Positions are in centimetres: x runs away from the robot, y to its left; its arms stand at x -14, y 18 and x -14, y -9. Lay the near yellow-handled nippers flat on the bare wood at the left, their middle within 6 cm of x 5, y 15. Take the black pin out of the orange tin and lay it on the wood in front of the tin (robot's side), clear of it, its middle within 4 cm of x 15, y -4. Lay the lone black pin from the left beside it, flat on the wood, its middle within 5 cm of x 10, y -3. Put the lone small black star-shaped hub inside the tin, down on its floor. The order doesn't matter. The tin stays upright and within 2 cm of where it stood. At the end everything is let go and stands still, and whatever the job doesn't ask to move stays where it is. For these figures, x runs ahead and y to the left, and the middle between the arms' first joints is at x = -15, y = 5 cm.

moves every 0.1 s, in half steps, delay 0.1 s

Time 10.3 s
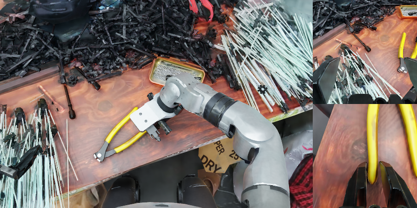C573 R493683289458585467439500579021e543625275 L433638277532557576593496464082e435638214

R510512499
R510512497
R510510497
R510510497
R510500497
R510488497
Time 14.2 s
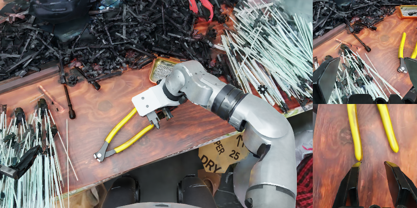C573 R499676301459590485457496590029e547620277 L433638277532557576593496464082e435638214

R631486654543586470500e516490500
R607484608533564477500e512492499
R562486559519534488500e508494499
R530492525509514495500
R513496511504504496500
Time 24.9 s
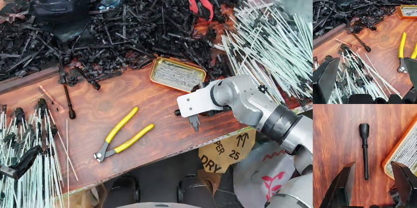C573 R526675307469594517474475593045e568618265 L433638277532557576593496464082e435638214

R548472577510570523500e501518490
R570470582509584527500e503520486
R590472578505594531500e504520484
R610478564501600532500e504522482
R622488543494602534500e504522480
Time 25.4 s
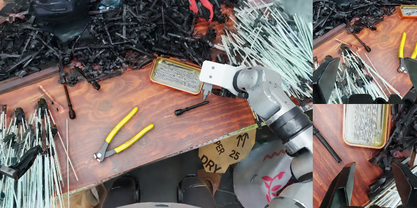C573 R539671321469587539533471590045e569622262 L433638277532557576593496464082e435638214

R627500519491600533500e504520478
R621510497487592533500e506518479
R605518481485582531500e506516481
R585522473485570527500e504514482
R563520472488554521500e503510486
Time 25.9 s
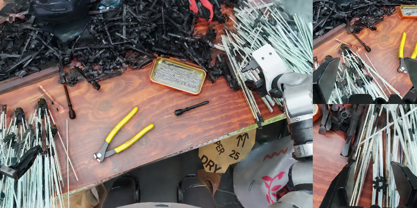C573 R564673322481585549587492548045e570626258 L433638277532557576593496464082e435638214

R538514480491534513500e501508490
R515508490495514508500e500504496
R504504496
R500504498
hold
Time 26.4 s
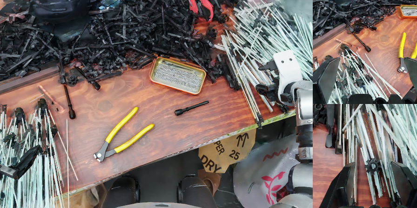C573 R570675319483586548596502529045e570627256 L433638277532557576593496464082e435638214

hold
hold
R500508500500500498496
R500514500
R500514500
R502514498
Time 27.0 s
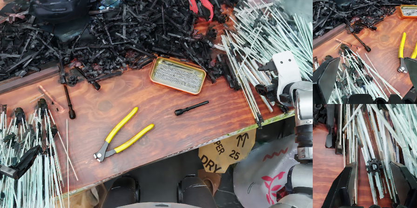C573 R569676319483586548596503529042e570628256 L433638277532557576593496464082e435638214

R504518498
R502516498
R502518498
R502518500
R502516498
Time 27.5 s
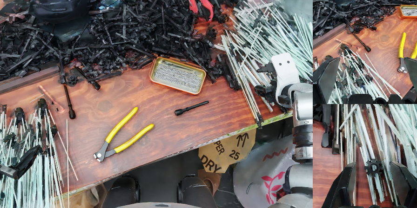C573 R570678319483586549596503529042e569629256 L433638277532557576593496464082e435638214

R502516498
R500516500
R500518498
R500516498
R500518498
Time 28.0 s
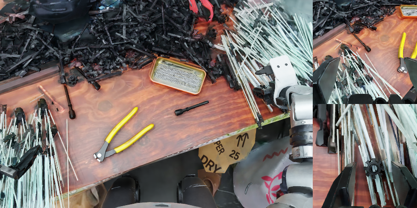C573 R570681319483586549596503529042e568630256 L433638277532557576593496464082e435638214

R500518498
R502516498
R502514498
R500508500500498498460
R498504500500498498460
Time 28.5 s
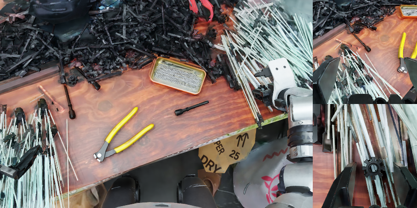C573 R570684319483586548596503529035e567630257 L433638277532557576593496464082e435638214

R498502500500498498472
R498502500498498498476
R498502500498498498476
R498502500498498498476
R498496500
R498490500
R498484500
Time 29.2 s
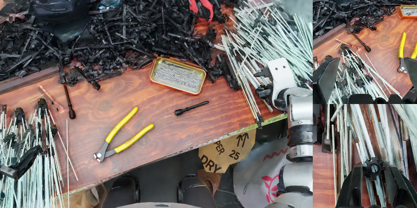C573 R570684319483586548596503529024e567630257 L433638277532557576593496464082e435638214

R500480500
R500480500
R500480502
R500480500
R500480500
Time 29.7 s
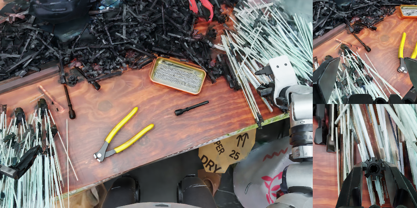C573 R570681319484587547596501529024e568629256 L433638277532557576593496464082e435638214

R498476504
R498478502
R498480502
R498486504
R500492502
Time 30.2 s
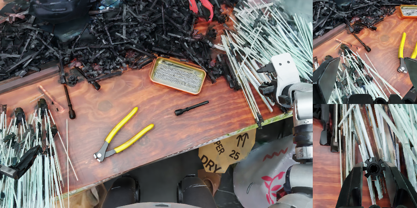C573 R570678319484587547596501529024e569628256 L433638277532557576593496464082e435638214

R500494502
R500494502
R500494502
R502496502
R500494502
R500494502
R502494502
R502494502
R502496502
R500496502
R500496502
R500496502
R500496502
R500496502
R500496502
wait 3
R479488504502496500490
R459480508502492500490
R434476511500488500490
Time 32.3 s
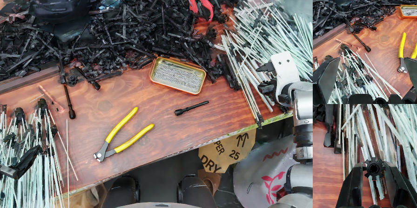C573 R569676319483586548595501531024e569628257 L433638277532557576593496464082e435638214

R421480510498486500490
R417484507498484500490
R417490507498484500490
R415494509498484500490
R413498509498484500490
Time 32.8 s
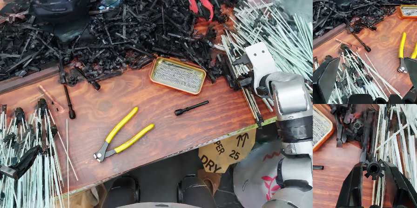C573 R553671322478586547592501540024e566629260 L433638277532557576593496464082e435638214

R443500504498490500490
R443504504498490498490
R435506507498488498490
R413508509500484500490
R447508507500490498490
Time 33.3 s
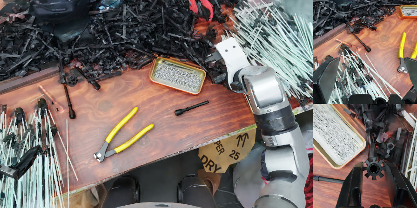C573 R537671324473586544587503549024e559630265 L433638277532557576593496464082e435638214

R449512507498490496490
R439514510498490496490
R431514509498488498490
R441522508500488498490
R449530509502488496490
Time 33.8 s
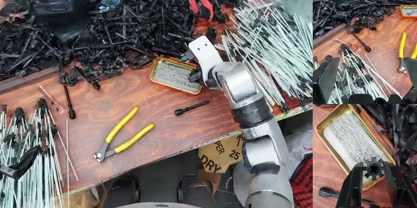C573 R523673326469586541583503556024e551631269 L433638277532557576593496464082e435638214

R461536506502490498490
R479536506502494496490
R491536505
R492540499
R494532497
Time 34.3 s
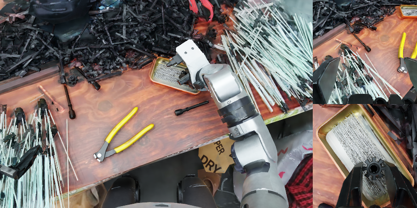C573 R518680327468586540581502559024e547632270 L433638277532557576593496464082e435638214

R494522499
R494512499500498498514
R494508497500498498511
R492504497500498498509
R492504497
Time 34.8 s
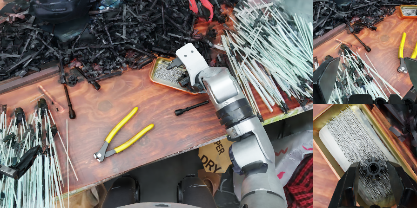C573 R519683327469586540581502558034e546633269 L433638277532557576593496464082e435638214

R492502497
R492502497
R492492497
R492480497
R492450499
R494422501
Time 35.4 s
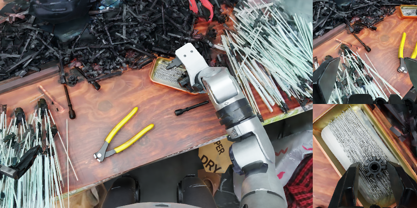C573 R519681326470586540581501558034e547633269 L433638277532557576593496464082e435638214

R519420492513494511500
R544436482522492520500
R571436477531490527536
R568422481537488532536
R576414482541488532523
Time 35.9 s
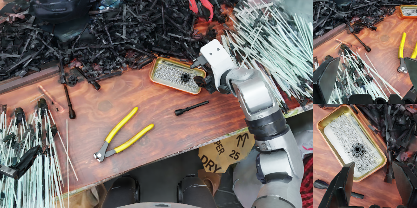C573 R531668324462578549580502559056e559632262 L433638277532557576593496464082e435638214

R576412484541488532505
R570418487541490532500
R563426491541490532500
R538452498530494523500
R520472502517498512500
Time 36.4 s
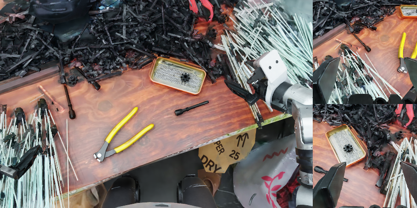C573 R547654320443553563576503565069e572631247 L433638277532557576593496464082e435638214

R504490502506500505500
hold
hold
hold
hold
hold
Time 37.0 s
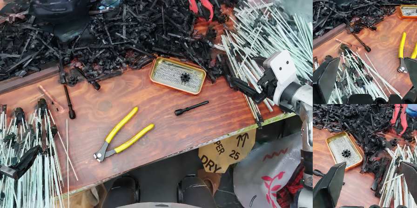C573 R548651320442548565575502566069e573631245 L433638277532557576593496464082e435638214

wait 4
L500500502e500500500
L497502506500498500500e500502502
L497506512502496498500e502504504
L496510518502494496500e503506506
L496514524502492496500e503508508
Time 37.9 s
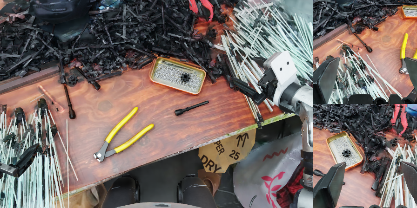C573 R548652320441548565575503566069e572632245 L432639278530557577594496466082e435638215

L495518532504492496500e503510512
L494522536505490494500e505512515
L494526540505488494500e506514517
L495528544503486494500e506514519
L497532546503486494500e506514521
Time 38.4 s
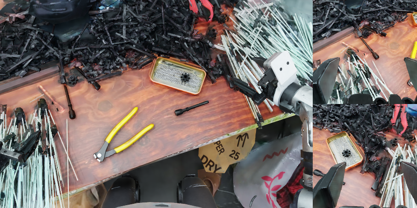C573 R548652320441548565575503566069e572632245 L430643285525554581596495474082e436640218

L499534548501484494500e506514523
L503536549501484494500e508514523
L507538551501482494500e509514525
L509542549499482494500e511516525
L513542548497482494500e511514527
